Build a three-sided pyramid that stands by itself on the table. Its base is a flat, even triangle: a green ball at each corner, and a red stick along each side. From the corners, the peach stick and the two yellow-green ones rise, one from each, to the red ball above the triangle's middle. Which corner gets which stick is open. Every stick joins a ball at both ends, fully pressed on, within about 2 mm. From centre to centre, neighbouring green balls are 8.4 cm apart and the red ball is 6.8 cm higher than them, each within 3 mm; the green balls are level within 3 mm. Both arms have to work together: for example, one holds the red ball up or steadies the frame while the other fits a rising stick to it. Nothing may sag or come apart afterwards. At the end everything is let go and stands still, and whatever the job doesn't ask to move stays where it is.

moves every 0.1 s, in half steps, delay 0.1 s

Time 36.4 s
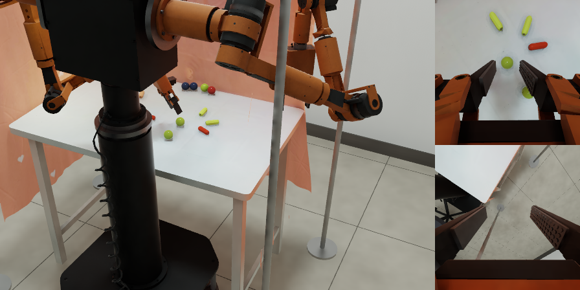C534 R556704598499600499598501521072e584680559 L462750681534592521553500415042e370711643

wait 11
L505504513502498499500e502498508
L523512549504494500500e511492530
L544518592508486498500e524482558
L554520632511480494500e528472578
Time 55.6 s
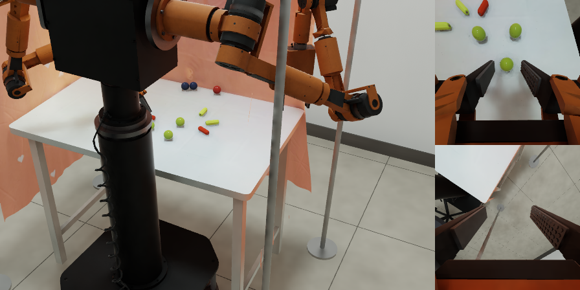C534 R556704598499600499598501521072e584680559 L434753678550583474453500411046e327703665

L500472500
L500482500e496492518
L500482500500500500495e496490518
L500476500500500500495
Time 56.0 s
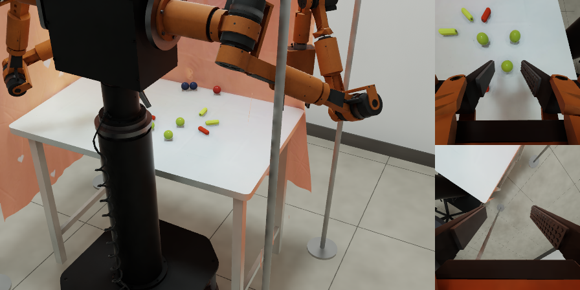C534 R556704598499600499598501521072e584680559 L434748678550583474454500411046e326701668

L502470499500500500495
L500472500500500500492
L500482500500500500492
L497494504503500501493
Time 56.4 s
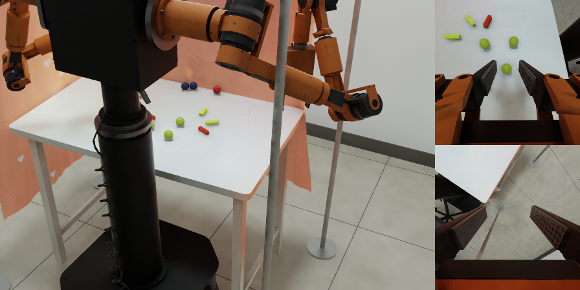C534 R556704598499600499598501521072e584680559 L434743678550583473454499411034e324697675

L496498502e487482523
L497500504e504508491
Le510520477
Le509516482
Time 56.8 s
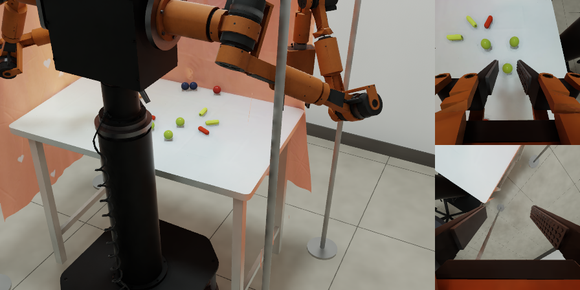C534 R556704598499600499598501521072e584680559 L434743678549583474454500411033e320691682

Le506512486
Le506512486
L505504502e502496508
L526516511503502501500e529506507
L551532520506506503500e567524498
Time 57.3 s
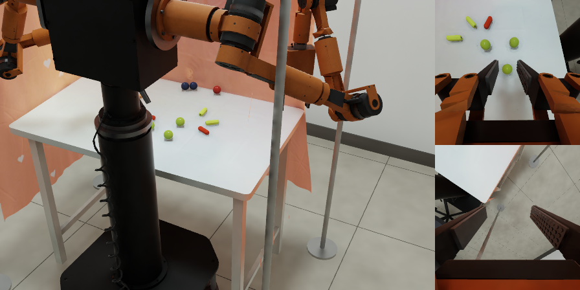C534 R556704598499600499598501521072e584680559 L436745679549583474453500412033e325693682

L578542524507508505500e603534493
L598544518507512505500e629534491
L612538506506516508500e649526487
L621528493507520510500e665512483
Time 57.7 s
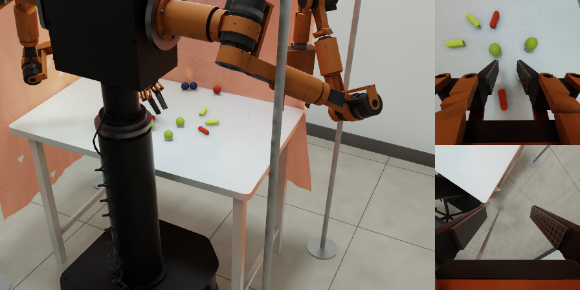C534 R556704598499600499598501521072e584680559 L455754683542587475445502416033e348697680

L624514477506522508500e667498477
L616500463505524509500e660484474
L602490457506526511500e647472474
L584482458505524509500e625466475
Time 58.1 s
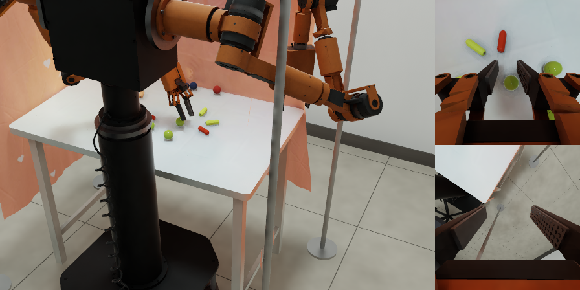C534 R556704598499600499598501521072e584680559 L478756677530591472431501428033e378696676

L562480463504518507500e591470479
L535486477502512504500e554480487
L513494491e520492496
hold
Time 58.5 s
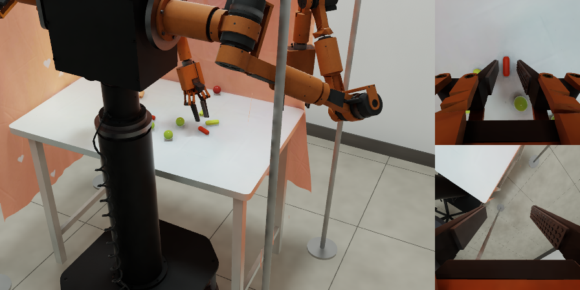C534 R556704598499600499598501521072e584680559 L486754671525592471424500435033e393692672

hold
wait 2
L505524497e503502494
L514570493500498500500e507506483
L512580493e506508481
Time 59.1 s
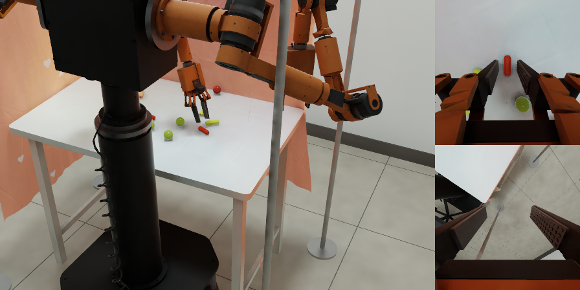C534 R556704598499600499598501521072e584680559 L487760671525592471425500434033e394692672

L504542495e503504489
L502508499
hold
hold
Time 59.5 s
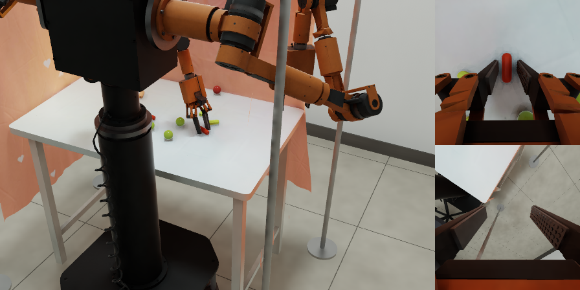C534 R556704598499600499598501521072e584680559 L488766670524593471425499434033e394693670

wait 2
L502500499
L504498495
L503498496500498500495
L499500498500498500495e496496514
L500500500500500500492e496494514
L499500503501500502492
